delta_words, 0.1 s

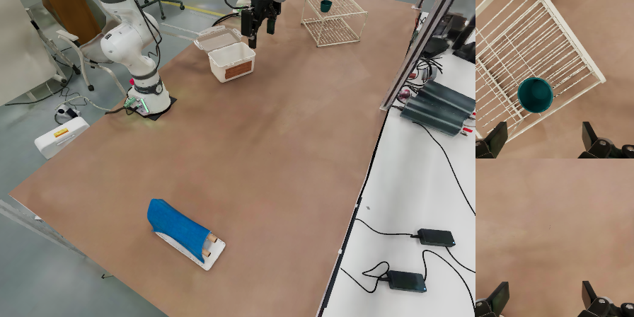R 57 389 690, 4 100 -3, -59 0 -80, 87. L 458 598 1557, 6 99 13, -41 15 -90, 87. Camera 873, -2 81 59, 100 2 0

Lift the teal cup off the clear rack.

L right 3 down 7 near 1 tipaway 0 close 40
